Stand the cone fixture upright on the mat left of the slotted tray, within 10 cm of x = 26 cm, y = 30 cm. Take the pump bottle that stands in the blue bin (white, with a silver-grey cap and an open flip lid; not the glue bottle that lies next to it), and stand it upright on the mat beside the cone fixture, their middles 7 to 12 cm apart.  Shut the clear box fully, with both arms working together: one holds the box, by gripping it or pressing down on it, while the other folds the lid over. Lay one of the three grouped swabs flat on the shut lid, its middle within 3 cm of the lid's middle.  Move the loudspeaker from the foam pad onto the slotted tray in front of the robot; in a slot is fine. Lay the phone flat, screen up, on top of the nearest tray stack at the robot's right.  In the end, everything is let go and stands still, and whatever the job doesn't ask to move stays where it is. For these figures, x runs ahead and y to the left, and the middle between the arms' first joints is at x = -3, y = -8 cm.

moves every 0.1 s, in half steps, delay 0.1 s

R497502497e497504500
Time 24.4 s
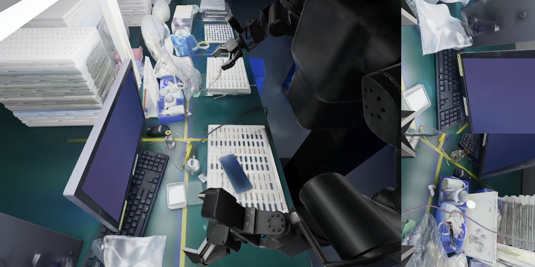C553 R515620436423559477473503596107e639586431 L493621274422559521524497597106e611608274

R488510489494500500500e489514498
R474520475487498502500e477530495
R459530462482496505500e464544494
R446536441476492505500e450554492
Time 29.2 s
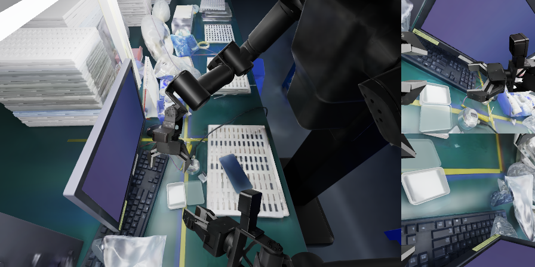C553 R472653318487571431402500519107e538603415 L495635284431541559569563536037e613594254

L499520507481528515500
L497520509482528516500
L499520507482526516500
L499518507482526516500
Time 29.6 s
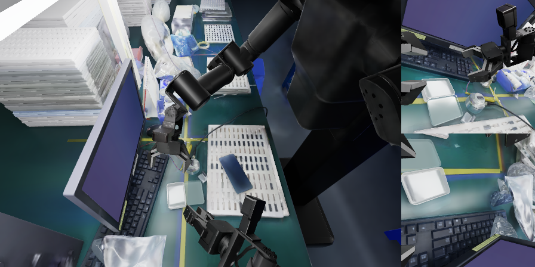C553 R472653318487571431402500519107e538603415 L495639286439543567565575512037e605593249

L499518507482528516500
L497516506482528516500
L496516507482528516500
L497516509482528519500
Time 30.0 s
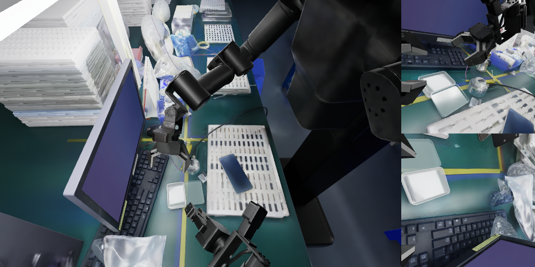C553 R472653318487571431402500519107e538603415 L496643288448545573556582489037e596594246

L497516509482526519500
L497514506482526516500
L496512507482528516500
L495514506482528516500
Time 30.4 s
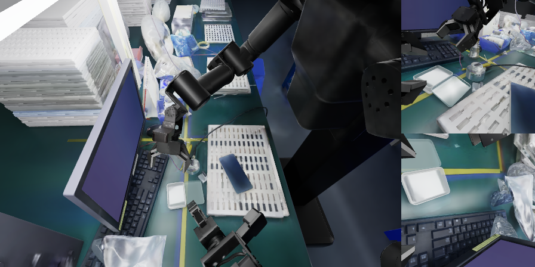C553 R472653318487571431402500519107e538603415 L496647290458549576541585468037e587594246

L496514507484528518500
L496528513486524515500
L495538520490520510500e467498500
L498528520495514506500e477494495
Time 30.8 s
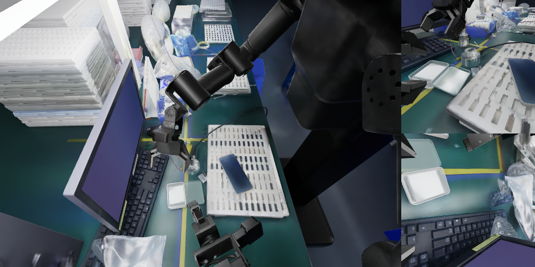C553 R472653318487571431402500519107e538603415 L496653292466553577524584452037e580594246

L498524511496508502500
L497524509
L498526511500504500500
L498522511
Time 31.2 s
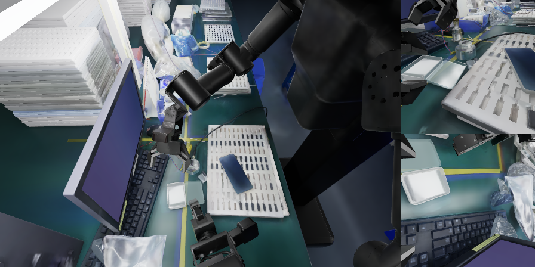C553 R472653318487571431402500519107e538603415 L496658294470555578520584449037e576594246

L496514510
L499512507501502499500
L497512506e489494498
L497512506e490494496
